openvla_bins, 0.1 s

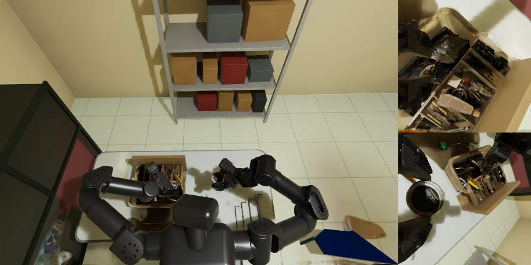R 94 253 1184, -54 18 82, 50 -72 49, 68. L -249 337 1295, -29 37 88, 76 -48 45, 36. Camera 1392, -2 -57 -82

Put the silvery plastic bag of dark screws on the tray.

128 128 128 128 128 128 176 127 128 128 127 131 134 114
